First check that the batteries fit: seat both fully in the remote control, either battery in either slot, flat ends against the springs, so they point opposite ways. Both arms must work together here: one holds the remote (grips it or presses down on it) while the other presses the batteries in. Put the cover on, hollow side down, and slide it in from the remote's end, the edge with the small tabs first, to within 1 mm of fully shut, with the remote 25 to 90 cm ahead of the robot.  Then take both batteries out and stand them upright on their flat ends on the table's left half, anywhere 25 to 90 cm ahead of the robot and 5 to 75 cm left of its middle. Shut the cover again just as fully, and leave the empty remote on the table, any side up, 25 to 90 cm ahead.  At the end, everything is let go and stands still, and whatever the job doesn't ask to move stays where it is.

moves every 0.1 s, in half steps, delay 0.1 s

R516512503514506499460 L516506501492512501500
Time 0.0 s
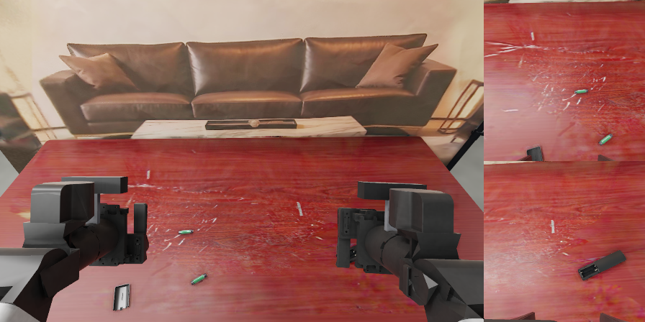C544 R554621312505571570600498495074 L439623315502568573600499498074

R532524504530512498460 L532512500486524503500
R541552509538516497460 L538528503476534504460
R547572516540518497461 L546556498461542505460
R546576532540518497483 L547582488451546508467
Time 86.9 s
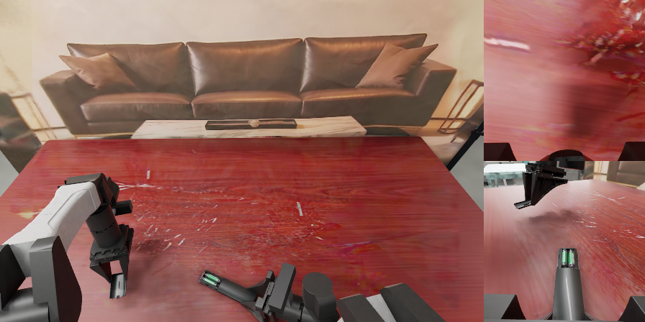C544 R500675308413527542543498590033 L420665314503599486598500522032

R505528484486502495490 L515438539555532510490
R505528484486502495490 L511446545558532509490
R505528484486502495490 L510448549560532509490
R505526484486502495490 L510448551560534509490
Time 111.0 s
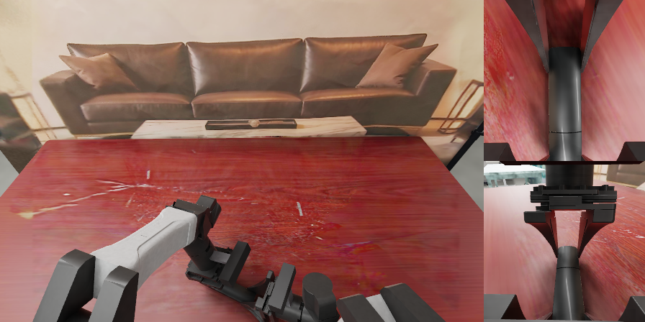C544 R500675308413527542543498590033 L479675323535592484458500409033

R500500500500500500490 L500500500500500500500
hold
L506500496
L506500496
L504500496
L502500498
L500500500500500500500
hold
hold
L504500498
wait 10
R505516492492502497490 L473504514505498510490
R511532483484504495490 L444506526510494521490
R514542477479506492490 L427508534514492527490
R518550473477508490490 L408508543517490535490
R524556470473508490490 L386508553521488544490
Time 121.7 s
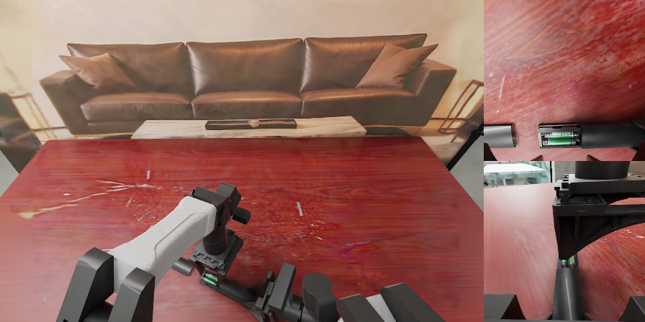C544 R500675308413527542543498590033 L476669318505600505590497456048

R505526484486502495490 L490522503498496506500
R505526484486502495490 L492518501500496506500
R505528484486502495490 L492514501500496506500
R505528484486502495490 L492512501500496506500
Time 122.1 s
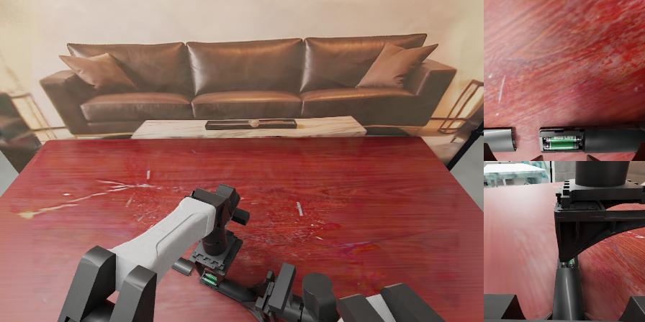C544 R500675308413527542543498590033 L476670318505600504590497456048

R505528484486502495490 L494510502500496506500
R505528484486502495490 L494510502500496506500
R505526484486502495490 L494510502500496506500
R505528484486502495490 L494510502500498506500
R505528484486502495490 L494510502500496506500
R505528484486502495490 L496508502
R505526484486502495490 L496508502
R505528484486502495490 L496508502
R505528484486502495490 L496508502
R505528484486502495490 L496506502
R505528484486502495490 L496506502
R505526484486502495490 L496508502
R505526484486502495490 L496508502
R505528484486502495490 L496508502
R505528484486502495490 L496508502
R505528484486502495490 L490510503502496506500
R505526484486502495490 L484512505501496508500
R505528484486502495490 L486514503502496506500
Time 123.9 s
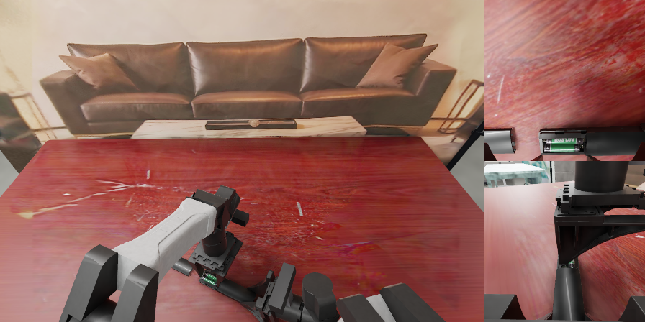C544 R500675308413527542543498590033 L476671318504600504590498457048

R505528484486502495490 L488514503502496506500
R505528484486502495490 L494516500500498502500
R505528484486502495490 L498516500498500500500
R505526484486502495490 L500516500
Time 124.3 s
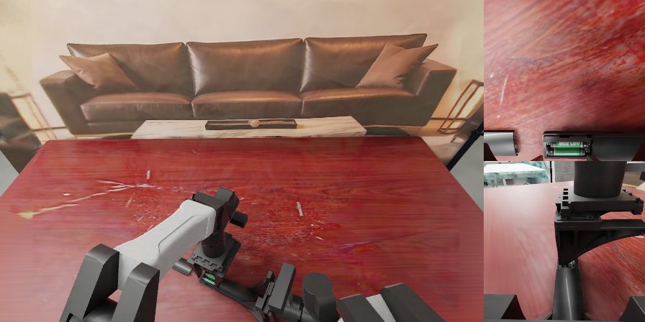C544 R500675308413527542543498590033 L474673318502600504590500457048

R505528484486502495490 L500514500
R505528484486502495490 L500514498
R505528484486502495490 L500516498
R505526484486502495490 L498516498
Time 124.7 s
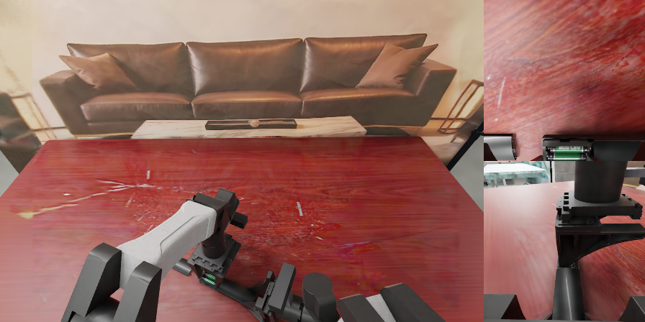C544 R500675308413527542543498590033 L474674319502600504590500457048

R505528484486502495490 L500516498
R505528484486502495490 L500510498
R505526484486502495490 L498504498
R505528484486502495490 L500504498498500500492
R505528484486502495490 L500504498498500500492
R505528484486502495490 L498504498500500500493
R505528484486502495490 L496504500500500502495
R505526484486502495490 L496504500500500502495
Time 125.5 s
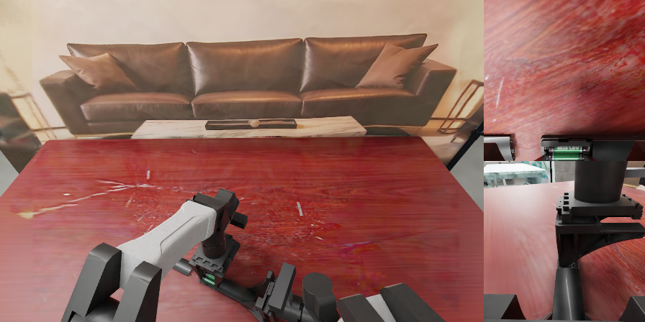C544 R500675308413527542543498590033 L475674318503600504591499458042

R505528484486502495490 L498504500500500502495
R505528484486502495490 L496504500500500502506
R505526484486502495490 L498504500
R505526484486502495490 L498504500
R505528484486502495490 L498504500
R505526484486502495490 L498504500
R505528484486502495490 L498504500
R505528484486502495490 L498504500
R505526484486502495490 L498504500
R505528484486502495490 L498504500
R505528484486502495490 L498504500
R505526484486502495490 L498504500
R505528484486502495490 L500474504504500498500
R505526484486502495490 L503446508508498497500
R505528484486502495490 L503438508508498497500
R505528484486502495490 L504430506508498497500
R505528484486502495490 L506432525504500498500
R505526484486502495490 L511438541502502498500
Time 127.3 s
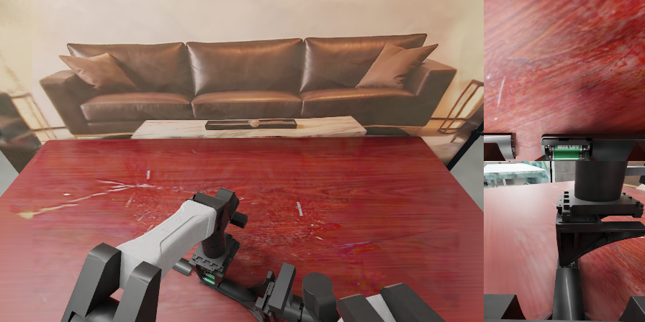C544 R500675308413527542543498590033 L475673319502600504591499458041

R505528484486502495490 L517448560
R505528484486502495490 L514474555
R505528484486502495490 L503498532490502503500
R505526484486502495490 L499506518488502503500
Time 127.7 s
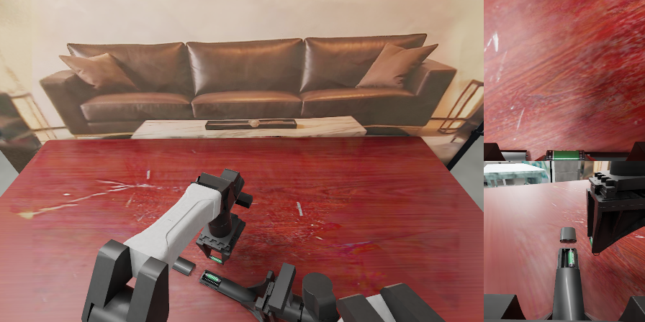C544 R500675308413527542543498590033 L479669333504599509591500459041

R505528484486502495490 L494514498490502503500
R505528484486502495490 L495518492492504501500
R505526484486502495490 L495512490494504500500
R505528484486502495490 L494510494
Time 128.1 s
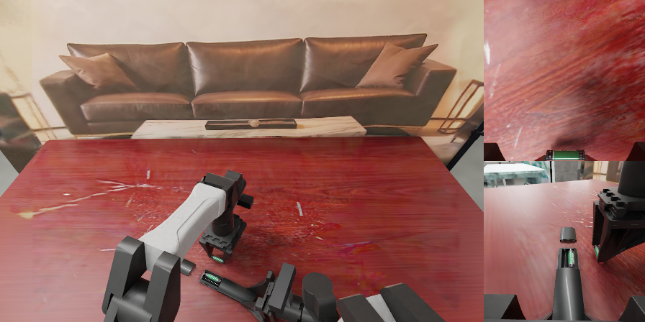C544 R500675308413527542543498590033 L479674332502600505591500459041

R505528484486502495490 L498508498
R505528484486502495490 L498506500
R505526484486502495490 L498506500
R505528484486502495490 L498506500498502498500
R505528484486502495490 L498502500
R505528484486502495490 L500498502
R505528484486502495490 L498498502500502498516
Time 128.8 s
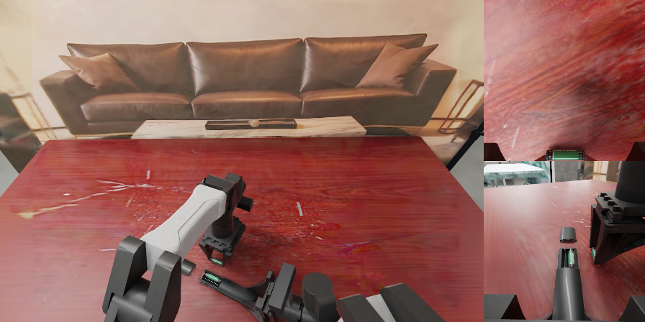C544 R500675308413527542543498590033 L479675332501600504591500459041

R505528484486502495490 L500498502500502498516
R505528484486502495490 L500496502500502498510
R505528484486502495490 L498494500
R505528484486502495490 L500460502504498494500
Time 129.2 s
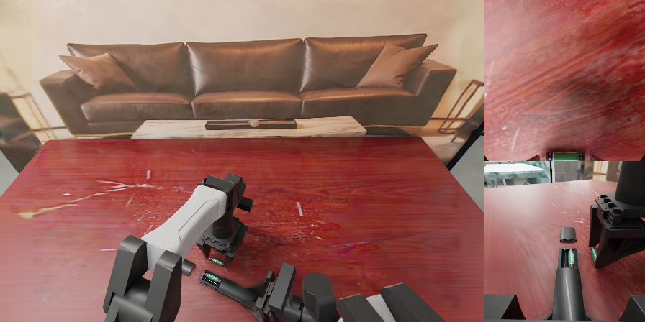C544 R500675308413527542543498590033 L479675332501600504591500459056

R505526484486502495490 L502428504507492492500
R505528484486502495490 L502426504507478492492
R505528484486502495490 L502426504507462492492
R505526484486502495490 L498440494503452492484
R505528484486502495490 L495450484498446496484
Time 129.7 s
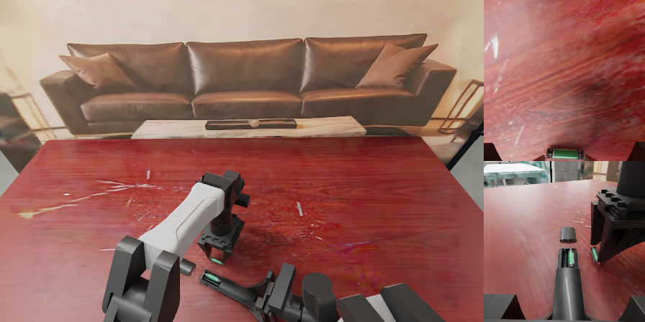C544 R500675308413527542543498590033 L479674333501600505595500468042

R505528484486502495490 L497448484498444494487
R505526484486502495490 L499446482498444494500
R505528484486502495490 L503444490503442492500
R505528484486502495490 L508438503509442491500
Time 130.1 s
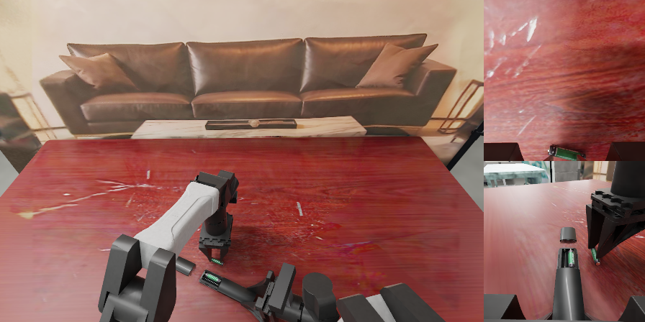C544 R500675308413527542543498590033 L478674331500600504600500494026

R505526484486502495490 L508436505509442491500
R505528484486502495490 L508434507511442491500
R505528484486502495490 L508432507511442491500
R505528484486502495490 L508430507511442491500
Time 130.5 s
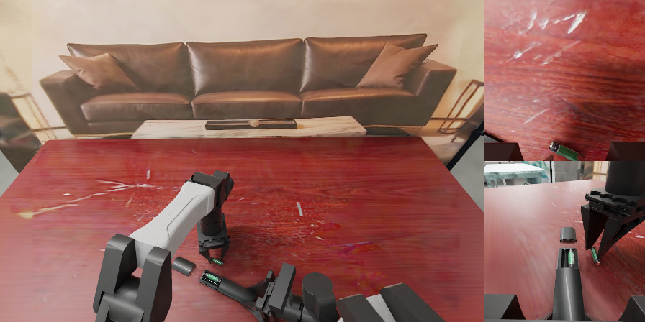C544 R500675308413527542543498590033 L478674330499600502598501521026

R505526484486502495490 L507428511513442489500
R505528484486502495490 L507430511513442489500
R505528484486502495490 L507430511513440489500
R505528484486502495490 L509430513515440489500
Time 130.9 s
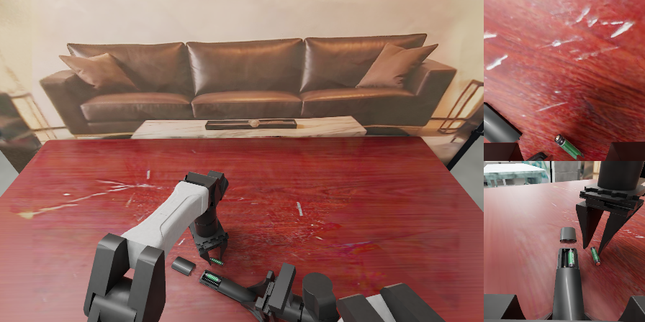C544 R500675308413527542543498590033 L478673329498600502589501547026

R505528484486502495490 L511430515515442489500
R505526484486502495490 L511430515515442489500
R505526484486502495490 L507432517517442491500
R505528484486502495490 L501434516517440493500
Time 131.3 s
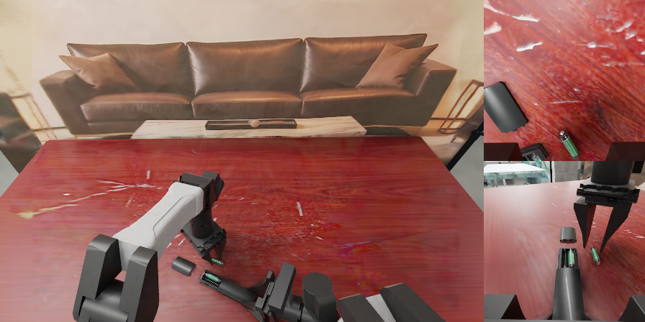C544 R500675308413527542543498590033 L479671328497600502573501569026

R505528484486502495490 L501432516517440493500
R505528484486502495490 L503432518517440493500
R505528484486502495490 L505448516513456493500
R505528484486502495490 L507460515511470493500
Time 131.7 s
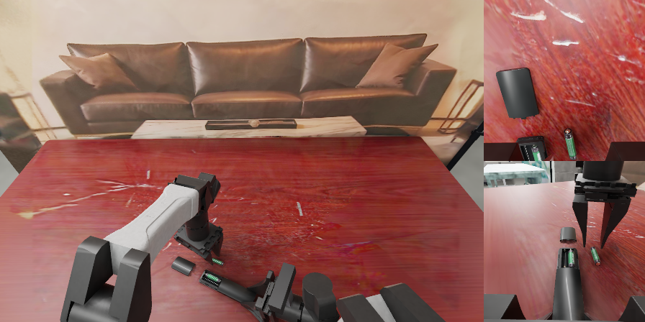C544 R500675308413527542543498590033 L480670328496600502552500586026

R505528484486502495490 L507470511509482493500
R505526484486502495490 L508474507507490492500
R505528484486502495490 L508474507505492492500
R505528484486502495490 L508476507505496492500
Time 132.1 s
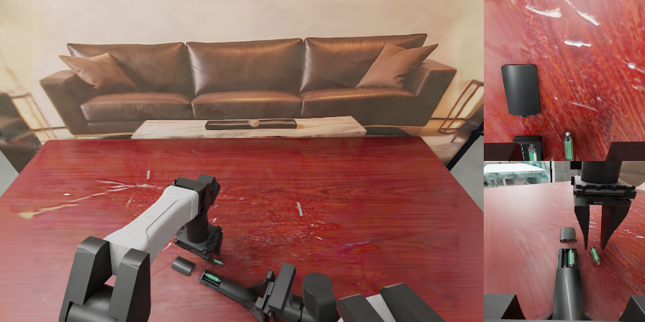C544 R500675308413527542543498590033 L480671329495600502544500590026

R505528484486502495490 L508482507505496492500
R505528484486502495490 L508488507505498492500
R505526484486502495490 L506490504505498492500
R505528484486502495490 L506486502502498494500
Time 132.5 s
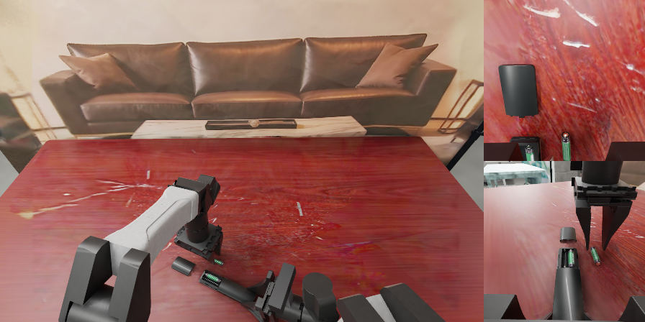C544 R500675308413527542543498590033 L480672329496600503543499590026

R505528484486502495490 L506482502502500494500
R505528484486502495490 L506480504502500494500
R505526484486502495490 L506480504502500494500
R505528484486502495490 L506480504502500494500
R505528484486502495490 L506480502503500492500
R505526484486502495490 L506480502503500492500
R505528484486502495490 L506480504502500494500
R505528484486502495490 L506480502502500494500
R505528484486502495490 L506480502502500494500
R505528484486502495490 L506480502502500494500
R505526484486502495490 L506480502502500494500
R505528484486502495490 L506480502502500494500
R505528484486502495490 L506480502502500494500
R505526484486502495490 L506480502502500494500
R505528484486502495490 L499472508505496492500
R505528484486502495490 L491466515509492493500
R505528484486502495490 L485486515504490494500
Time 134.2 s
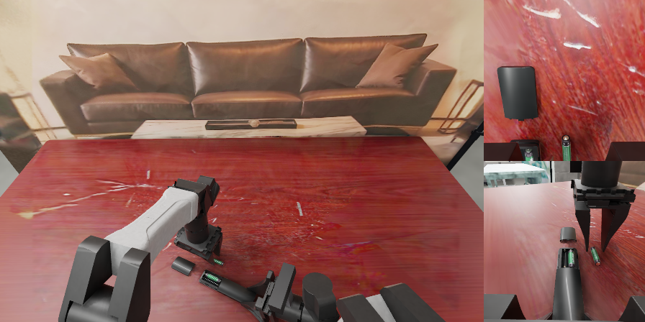C544 R500675308413527542543498590033 L479673329496600503542499591026

R505528484486502495490 L483504511502490496500
R505526484486502495490 L493504508500494496500
R505528484486502495490 L502510502
R505528484486502495490 L506512500
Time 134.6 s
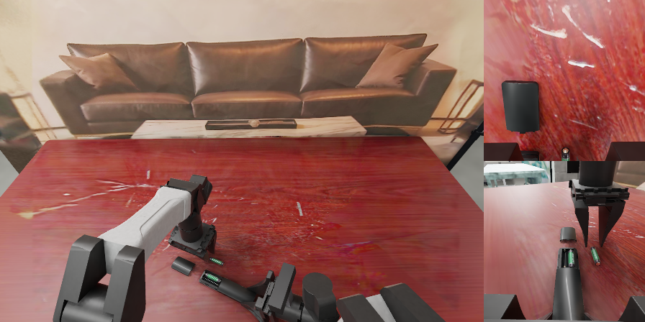C544 R500675308413527542543498590033 L477673331496600504539498592026

R505526484486502495490 L508518501
R505528484486502495490 L506522496
R505528484486502495490 L506526494
R505526484486502495490 L506526494
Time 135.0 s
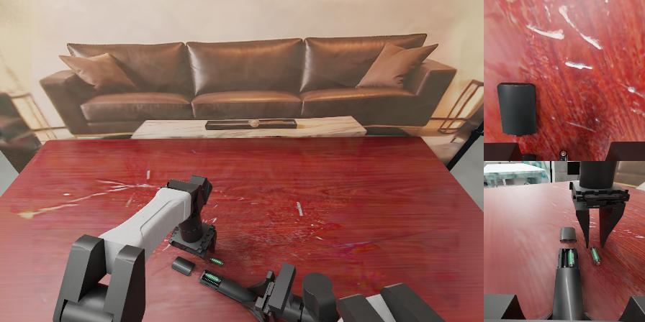C544 R500675308413527542543498590033 L477675332496600505538497592026

R505528484486502495490 L504530494494500498500
R505528484486502495490 L503532492494500500500
R505528484486502495490 L501530490492500499500
R505528484486502495490 L501522490
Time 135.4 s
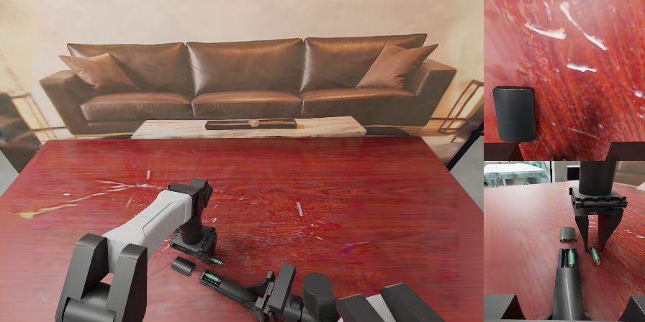C544 R500675308413527542543498590033 L477677331496600504538498592026

R505528484486502495490 L501522490
R505528484486502495490 L504510494496500498500
R505528484486502495490 L506500496498502496500
R505528484486502495490 L506500496498500496492
R505528484486502495490 L506500496498500496492
R505526484486502495490 L506500496498500496487
R505528484486502495490 L506500496498502498490
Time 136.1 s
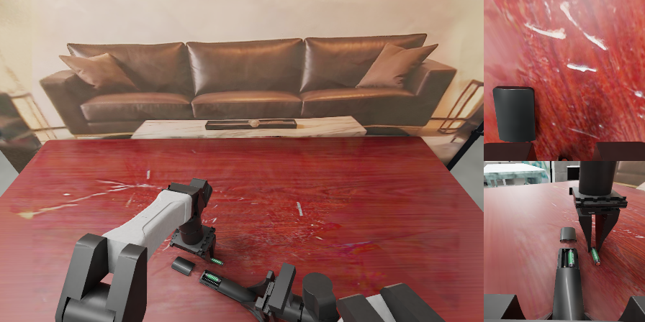C544 R500675308413527542543498590033 L477677331496600504538498592013

R505528484486502495490 L506500496498502498492
R505526484486502495490 L506500496498502498494
R505528484486502495490 L506500496498502498495
R505528484486502495490 L504500496498500498495
R505528484486502495490 L506500496
R505526484486502495490 L506500496
R505526484486502495490 L506500496
R505528484486502495490 L504500496
R505528484486502495490 L506500496
R505528484486502495490 L504500496
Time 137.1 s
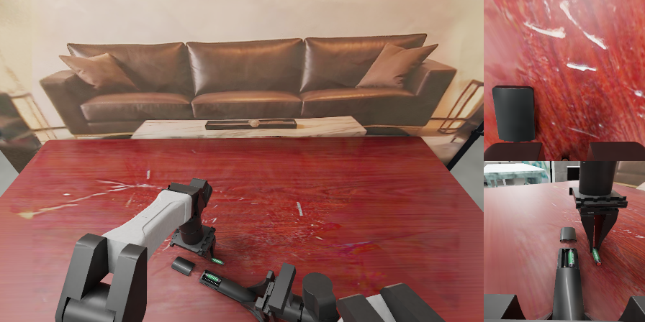C544 R500675308413527542543498590033 L477677331497600504538498592007

R505526484486502495490 L504500496
R505526484486502495490 L504500496
R505528484486502495490 L504502496
R505528484486502495490 L504500496
R505528484486502495490 L504500496
R505526484486502495490 L502502496
R505526484486502495490 L502502498
R505528484486502495490 L502502498498500500514
R505528484486502495490 L502500498498500500511
R505526484486502495490 L510486499504500500510
R505528484486502495490 L516474499508502503500
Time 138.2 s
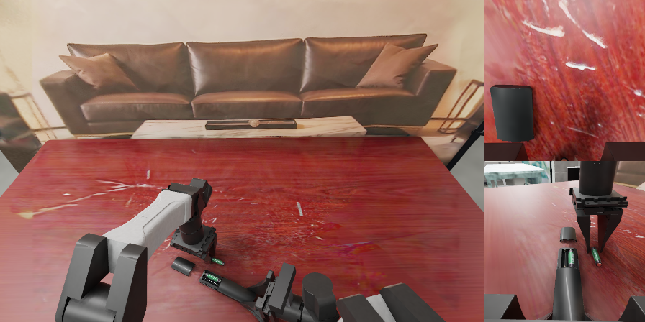C544 R500675308413527542543498590033 L477677332497600504538497592016

R505528484486502495490 L516474499508500503500
R505528484486502495490 L512474501508500503500
R505528484486502495490 L510480499506500502493
R505528484486502495490 L508486499504502500493
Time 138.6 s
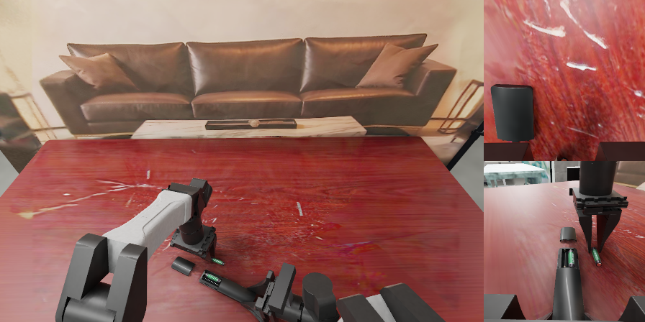C544 R500675308413527542543498590033 L477677332497600504537497593015

R505528484486502495490 L506490498502502500491
R505528484486502495490 L504496498502502500493
R505528484486502495490 L504500498500502500493
R505528484486502495490 L504498498500502500495
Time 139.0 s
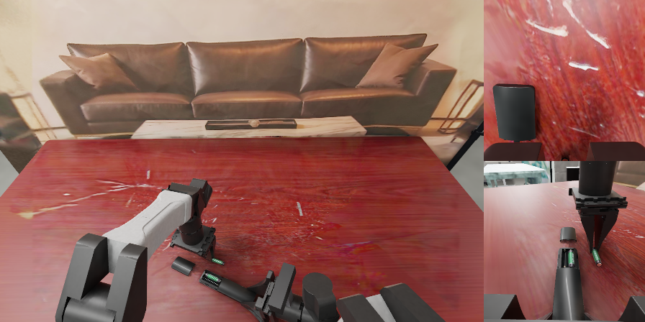C544 R500675308413527542543498590033 L477677331497600503537498593008

R505526484486502495490 L504498498
R505528484486502495490 L504498498
R505528484486502495490 L504498498
R505528484486502495490 L504498498
R505526484486502495490 L504498498
R505526484486502495490 L504498498
R505528484486502495490 L504498498
R505526484486502495490
R505528484486502495490
R505528484486502495490
R505528484486502495490
R505528484486502495490
R505526484486502495490
R505526484486502495490
R505526484486502495490
R505528484486502495490
R505528484486502495490 L502498500500500500514
R505526484486502495490 L502498500500500500511
R505526484486502495490 L512476501504500498510
R505528484486502495490 L518452503506500498500
R505528484486502495490 L512452505506498498500
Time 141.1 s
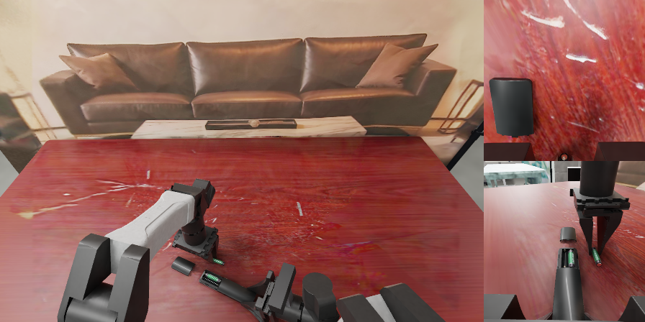C544 R500675308413527542543498590033 L479677331497600504539498592016

R505528484486502495490 L505454508506496498500
R505526484486502495490 L495474508504494498500
R505528484486502495490 L490488505502494498500
R505528484486502495490 L490498503502494500500
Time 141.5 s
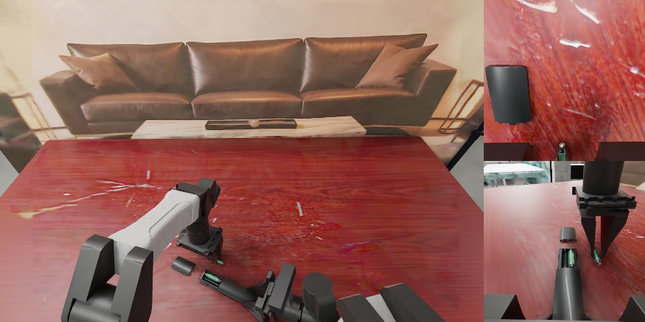C544 R500675308413527542543498590033 L481675330497600504541498591017

R505526484486502495490 L490504503500494500500
R505528484486502495490 L488510501500494500500
R505528484486502495490 L488514501500494500500
R505526484486502495490 L484512503500492500493
R505528484486502495490 L479506508502492500493
R505528484486502495490 L477504512502492500491
R505528484486502495490 L479502512502492500493
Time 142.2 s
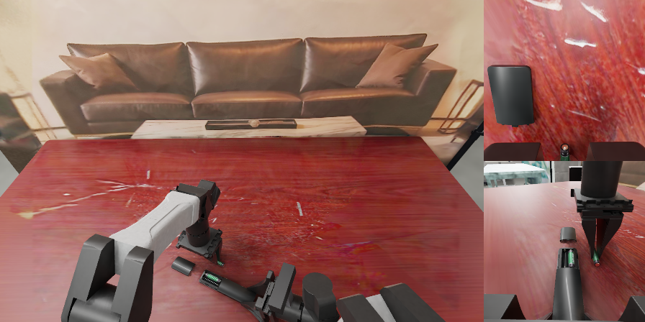C544 R500675308413527542543498590033 L481676329497600503541499591008

R505528484486502495490 L481502513502492500493
R505526484486502495490 L481502511502492500495
R505526484486502495490 L481502511502492500493
R505526484486502495490 L481502511502492500493
R505528484486502495490 L481502511502492500493
R505528484486502495490 L481502511502492500493
R505528484486502495490 L481502511502494500493
R505526484486502495490 L485502509502494500493
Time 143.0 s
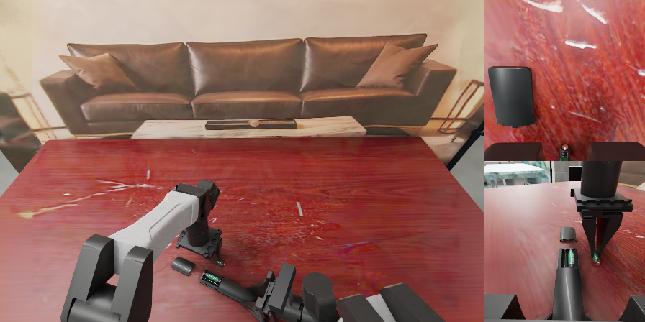C544 R500675308413527542543498590033 L480676329497600503540499592008

R505526484486502495490 L489502507
R505528484486502495490 L496502504
R505528484486502495490 L498502502
R505528484486502495490 L498502502
R505526484486502495490 L498502502
R505528484486502495490 L498502502
R505528484486502495490 L496502502
R505526484486502495490 L498502502
R505526484486502495490 L498502502
R505528484486502495490 L498502502
R505528484486502495490 L496502502
R505526484486502495490 L506472502504502500493
R505528484486502495490 L516442503508504499493
R505528484486502495490 L514434503508504499493
R505526484486502495490 L510428503508502499493
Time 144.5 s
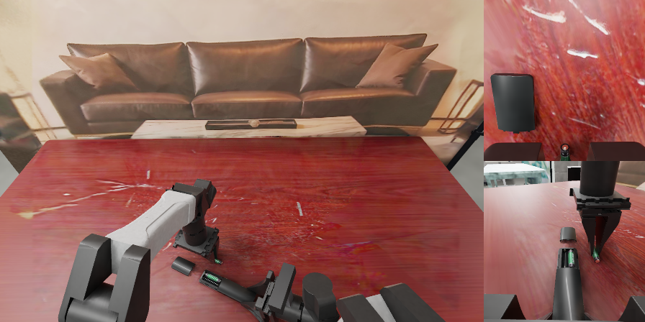C544 R500675308413527542543498590033 L479676330497600503539499592008

R505526484486502495490 L491408509510502503493
R505528484486502495490 L473392516511504507493
R505528484486502495490 L471402518513514519493
R505528484486502495490 L471422514514528529493
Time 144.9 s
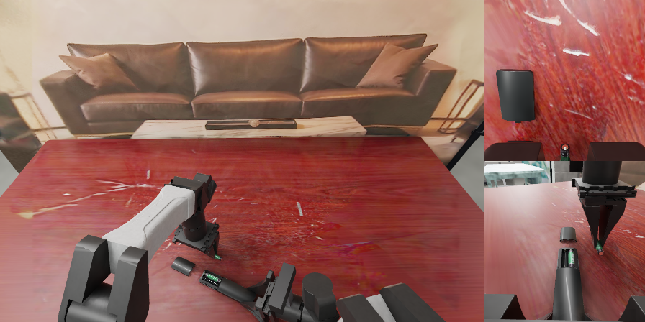C544 R500675308413527542543498590033 L479671332497600504539497592008

R505526484486502495490 L465426517521534538493
R505528484486502495490 L460424523527536538493
R505528484486502495490 L458432519527540542493
R505528484486502495490 L454434519529542544493
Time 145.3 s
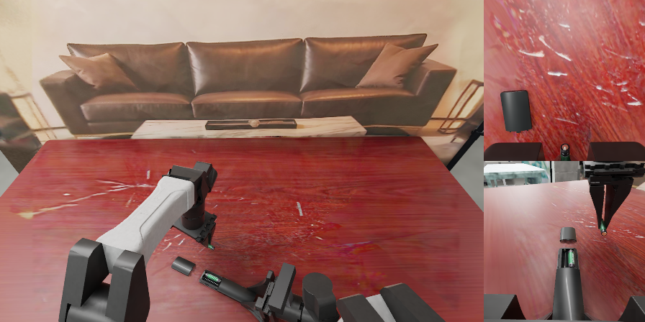C544 R500675308413527542543498590033 L473666336482597514551497586008

R505528484486502495490 L454430528535542543493
R505526484486502495490 L453434534537542541493
R505528484486502495490 L446438544539540539493
R505528484486502495490 L440440551541538539493
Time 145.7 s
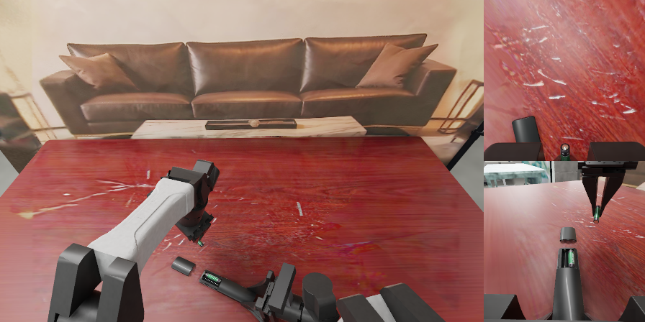C544 R500675308413527542543498590033 L466662338471592527564498576008

R505526484486502495490 L443440556543538537493
R505528484486502495490 L447436560545538536493
R505528484486502495490 L449434564548538532493
R505526484486502495490 L447432566550538530493
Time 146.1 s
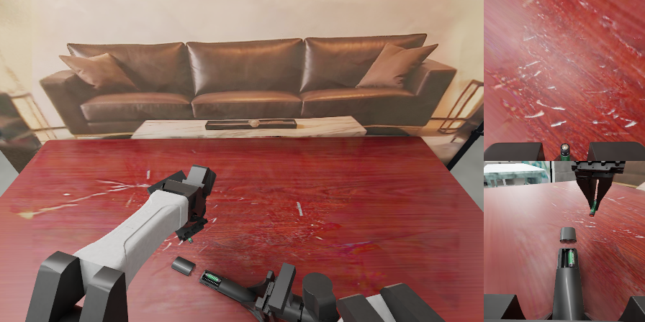C544 R500675308413527542543498590033 L459662342464582545578500563008

R505528484486502495490 L449432568552538528493
R505528484486502495490 L454430571554540526493
R505528484486502495490 L458428573556540524493
R505528484486502495490 L460426573556540524493
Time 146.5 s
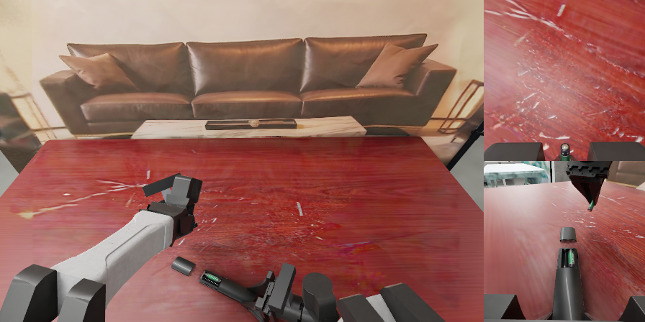C544 R500675308413527542543498590033 L451662347465569563588500548008

R505526484486502495490 L462424573559542521493
R505526484486502495490 L466422574559542519493
R505528484486502495490 L468438570557544516493
R505528484486502495490 L471452568555546516493
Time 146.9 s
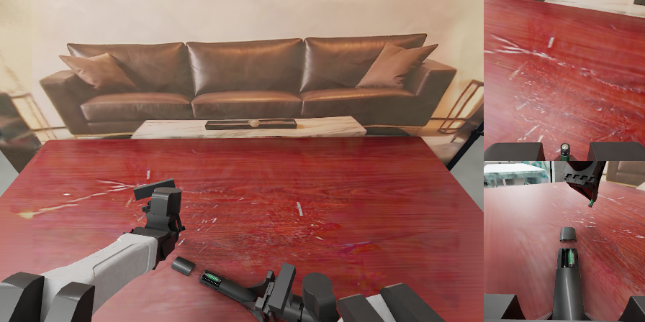C544 R500675308413527542543498590033 L442663354472553580594500534008

R505528484486502495490 L475452564555546516493
R505528484486502495490 L475454564557546514493
R505526484486502495490 L479464561555546514493
R505526484486502495490 L480476553553546514493
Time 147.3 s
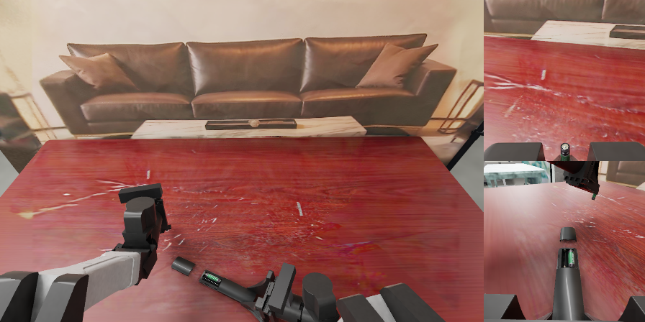C544 R500675308413527542543498590033 L435660362485532594599498517008

R505528484486502495490 L482468553553546512493
R505528484486502495490 L484454557555546512493
R505528484486502495490 L484456555556544508493
R505526484486502495490 L482460555556544506493
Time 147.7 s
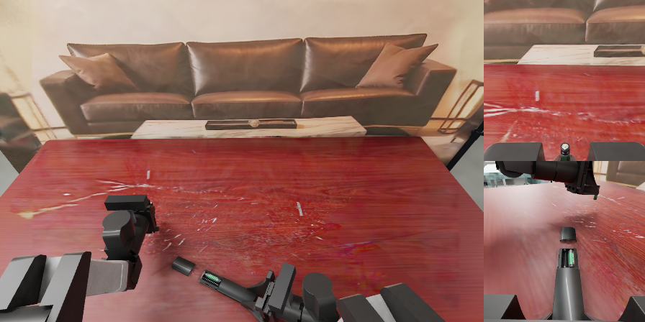C544 R500675308413527542543498590033 L428663368501512599600498499008

R505528484486502495490 L484472551546534508493
R505528484486502495490 L489484543533524509493
R505528484486502495490 L504490528521516508493
R505526484486502495490 L510494521513512507493
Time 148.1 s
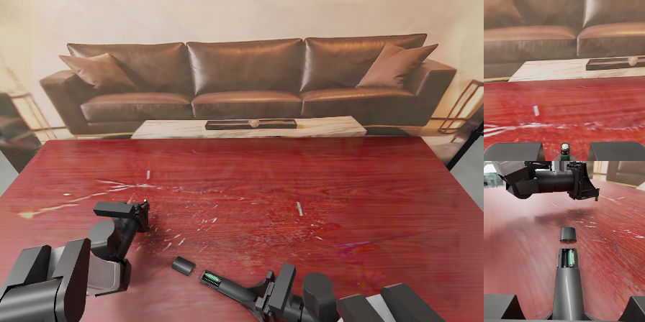C544 R500675308413527542543498590033 L422666374513498599599500487008

R505526484486502495490 L513502509508508505493
R505528484486502495490 L510508505504506504493
R505528484486502495490 L508512503502504502493
R505528484486502495490 L508516501500504502493
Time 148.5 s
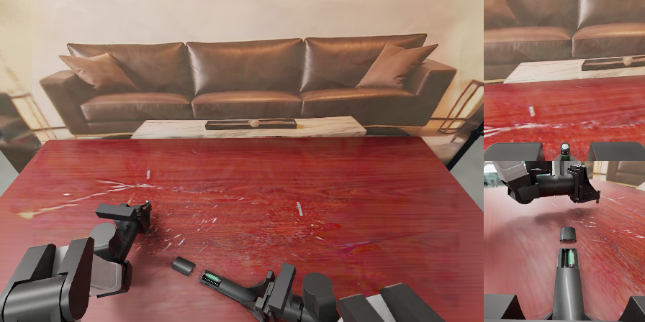C544 R500675308413527542543498590033 L423668375515496599599500485008

R505526484486502495490 L508516501
R505526484486502495490 L508516499498504502493
R505526484486502495490 L508516499
R505528484486502495490 L508518499498504502493
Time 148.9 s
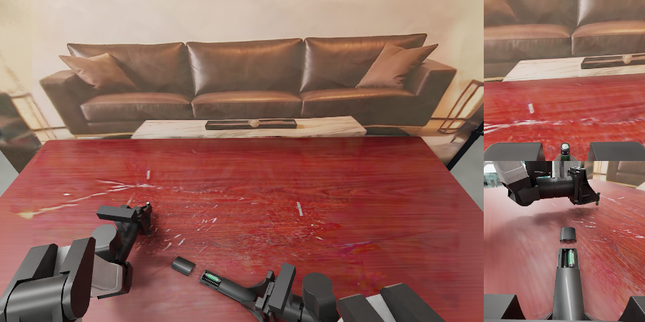C544 R500675308413527542543498590033 L424669374516496599599500484008

R505528484486502495490 L508522499
R505528484486502495490 L508518499
R505528484486502495490 L506510500
R505526484486502495490 L506504502
